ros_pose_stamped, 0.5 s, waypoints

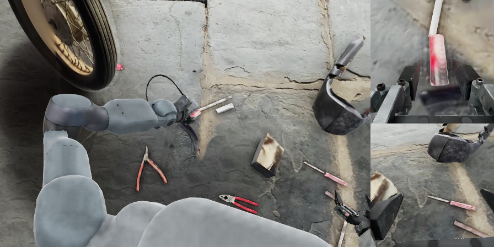R 313 -464 274, 81 13 -58, 15 -99 -2, 101. L 491 147 36, 38 -27 -88, -58 -81 -1, 43. Camera 102 53 1207, 28 9 -96, 31 -95 0
right_pose: {position: {x: 0.3132, y: -0.4641, z: 0.2741}, orientation: {x: -0.885, y: -0.063, z: -0.458, w: 0.043}}
right_gripper: {position: 0.1014}
left_pose: {position: {x: 0.4908, y: 0.1475, z: 0.0362}, orientation: {x: 0.924, y: -0.297, z: 0.230, w: 0.070}}
left_gripper: {position: 0.0431}

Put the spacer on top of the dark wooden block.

right_pose: {position: {x: 0.3133, y: -0.4645, z: 0.2743}, orientation: {x: -0.885, y: -0.063, z: -0.458, w: 0.043}}
left_pose: {position: {x: 0.5227, y: 0.0890, z: 0.0634}, orientation: {x: 0.892, y: -0.344, z: 0.273, w: 0.111}}
left_gripper: {position: 0.0436}
